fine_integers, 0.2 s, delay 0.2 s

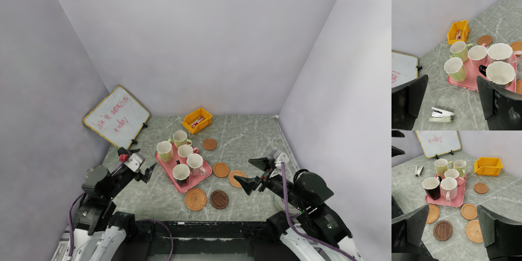R 159 -161 290, 70 71 -7, 72 -70 1, 87. L 219 218 268, 86 -50 -8, -50 -80 -34, 87. Camera -120 8 816, 66 2 -75, 1 -100 -1
15926,-16070,29046,-18181,-7723,-17032,8660,21852,21838,26847,20146,-9427,20371,8660

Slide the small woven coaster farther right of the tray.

17065,-17116,25150,-22535,-3841,-15069,8660,21853,21838,26852,20144,-9427,20373,8660
